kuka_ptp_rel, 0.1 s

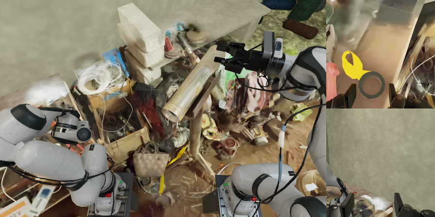R joints 4 -43 -6 -139 87 105 -97, 391 -145 686, 26 97 0, 97 -26 -1, 62. L joints 90 22 -44 -156 146 151 -147, 306 615 12, 31 43 -85, 82 -58 0, 52. Camera -163 50 1195, 51 1 -86, 2 -100 0

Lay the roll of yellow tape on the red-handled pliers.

R: GRIP(62.4)
L: PTP_REL {A1 0.15, A2 -0.47, A3 -0.31, A4 -0.18, A5 -0.15, A6 0.26, A7 -0.09}
L: GRIP(51.6)
